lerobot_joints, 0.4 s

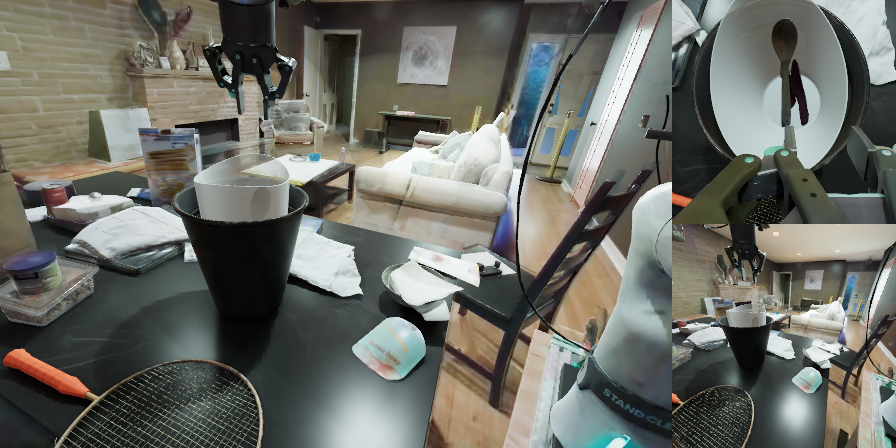R joints 12 1 7 -100 -23 111 -93, 617 116 462, 29 -28 -91, -86 -50 -12, 43. Camera 159 505 522, 52 -74 -41, -80 -59 6
{"j1.pos": 11.5, "j2.pos": 1.5, "j3.pos": 7.0, "j4.pos": -99.7, "j5.pos": -23.2, "j6.pos": 111.5, "j7.pos": -92.8, "grip.pos": 48}

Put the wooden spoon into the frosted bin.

{"j1.pos": 11.6, "j2.pos": 1.6, "j3.pos": 7.0, "j4.pos": -100.3, "j5.pos": -23.8, "j6.pos": 112.1, "j7.pos": -90.6, "grip.pos": 47}
